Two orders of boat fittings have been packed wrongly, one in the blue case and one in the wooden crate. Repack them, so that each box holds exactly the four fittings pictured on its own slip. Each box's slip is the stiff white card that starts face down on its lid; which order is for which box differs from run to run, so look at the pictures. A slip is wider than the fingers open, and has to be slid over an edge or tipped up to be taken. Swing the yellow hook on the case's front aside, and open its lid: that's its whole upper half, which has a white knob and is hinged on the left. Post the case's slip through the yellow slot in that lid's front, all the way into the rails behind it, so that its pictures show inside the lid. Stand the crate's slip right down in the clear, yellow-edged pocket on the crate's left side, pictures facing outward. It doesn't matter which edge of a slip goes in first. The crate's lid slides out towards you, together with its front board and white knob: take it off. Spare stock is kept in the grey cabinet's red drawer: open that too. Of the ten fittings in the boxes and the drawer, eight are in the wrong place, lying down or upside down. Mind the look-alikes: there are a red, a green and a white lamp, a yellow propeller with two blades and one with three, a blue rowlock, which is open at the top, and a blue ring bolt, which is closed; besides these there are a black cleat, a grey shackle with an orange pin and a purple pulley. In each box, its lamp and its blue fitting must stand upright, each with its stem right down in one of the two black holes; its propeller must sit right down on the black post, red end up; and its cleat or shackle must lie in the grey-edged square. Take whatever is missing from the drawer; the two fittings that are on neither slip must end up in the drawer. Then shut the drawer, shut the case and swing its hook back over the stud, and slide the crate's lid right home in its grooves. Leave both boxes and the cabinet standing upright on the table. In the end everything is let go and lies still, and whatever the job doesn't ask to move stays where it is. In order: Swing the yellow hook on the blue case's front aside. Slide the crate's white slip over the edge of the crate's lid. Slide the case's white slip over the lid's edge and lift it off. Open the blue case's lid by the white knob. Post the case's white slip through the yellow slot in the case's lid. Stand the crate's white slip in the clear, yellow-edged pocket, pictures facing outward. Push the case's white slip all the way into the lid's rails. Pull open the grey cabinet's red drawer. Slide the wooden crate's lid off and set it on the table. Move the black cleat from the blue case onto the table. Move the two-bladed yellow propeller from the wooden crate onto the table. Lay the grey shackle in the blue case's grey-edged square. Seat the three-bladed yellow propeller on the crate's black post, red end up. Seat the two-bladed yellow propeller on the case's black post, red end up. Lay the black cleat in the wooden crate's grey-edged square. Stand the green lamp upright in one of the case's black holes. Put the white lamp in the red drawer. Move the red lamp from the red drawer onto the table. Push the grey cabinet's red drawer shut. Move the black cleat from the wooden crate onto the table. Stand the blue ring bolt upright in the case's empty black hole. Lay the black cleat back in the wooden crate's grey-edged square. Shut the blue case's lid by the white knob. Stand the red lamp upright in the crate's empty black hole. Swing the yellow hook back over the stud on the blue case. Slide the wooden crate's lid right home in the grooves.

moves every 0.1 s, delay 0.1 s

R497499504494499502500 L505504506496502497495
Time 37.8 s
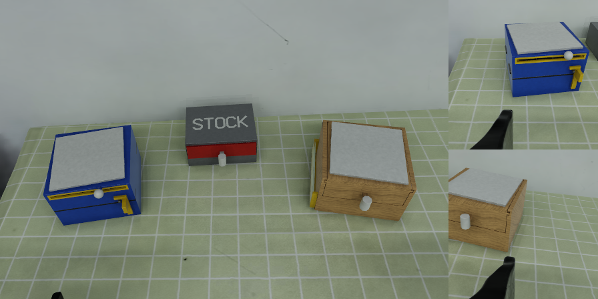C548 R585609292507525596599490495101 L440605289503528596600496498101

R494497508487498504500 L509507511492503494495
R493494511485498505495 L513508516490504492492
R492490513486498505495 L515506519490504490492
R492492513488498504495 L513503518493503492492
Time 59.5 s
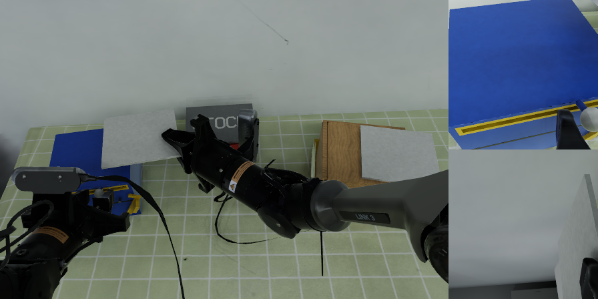C548 R474608355424511564502599485004 L449622337507550586600498493033

R566469477495506505500 L500501505
R563473475495505505500 L500500504
R550480479496504504500 L500500503
R538485483497503504500 L500500503
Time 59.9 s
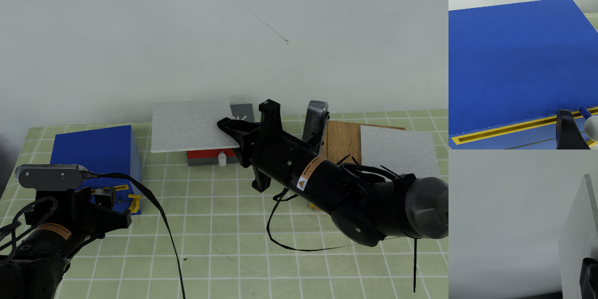C548 R497597348428511568496598479004 L449623338507550586600498493033

R521493490499502503500 L500500502500499500495
R509497496 L500500502500499500495
R503499499 L500500501500499500492
L499500500500499500492
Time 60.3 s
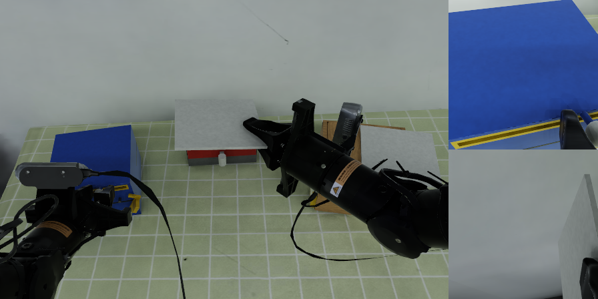C548 R504594344429511569493597477004 L449623339507550586600498493027

R501500501 L499501500500500500492
R501500502 L500500500500500500492
R501500502 L501500499500500500492
R501501502 L501500499500500500493
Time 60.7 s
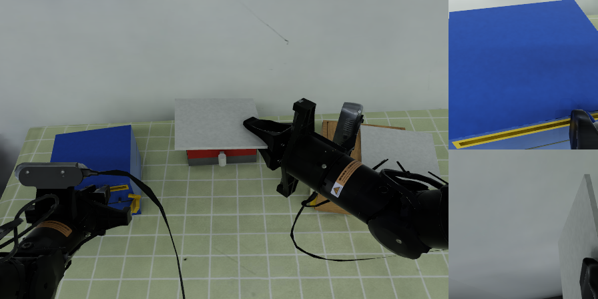C548 R504593344429510569492597478004 L448623339507550586600498494016

R501502501 L500500500500500500494
R501502501 L500500500500500500495
R500502501 L500500499500500500495
R500502501 L500500500500500500506
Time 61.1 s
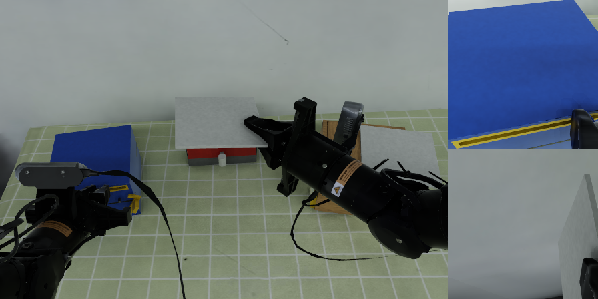C548 R504593344429510569492597478004 L448623339507550586600498494015

R500502500
R500502500
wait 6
L496494499500500500507
L492488498
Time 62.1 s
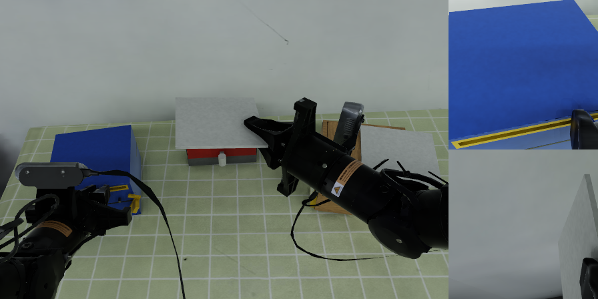C548 R504593344429510569492597478004 L448623339507550586600498494015

L486481497
L480477496
L475477495
L471479494
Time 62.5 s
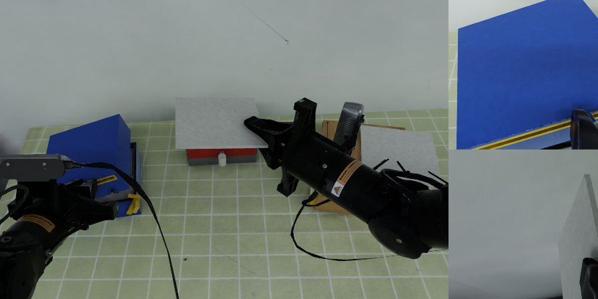C548 R504593344429510569492597478004 L444617338507549587600497494015

L468483494
L467486494
L465491493498501501500
L463494493
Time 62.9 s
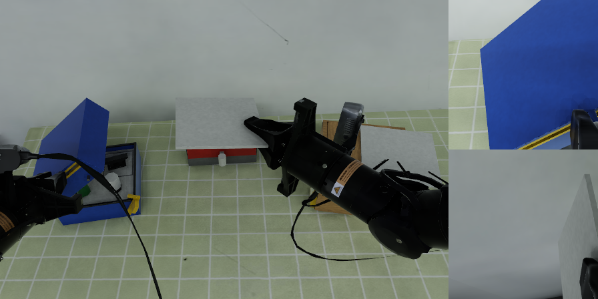C548 R504593344429510569492597478004 L434611336508549587600497493015

L463499493
L463503493
L465508494499500501500
L466512494
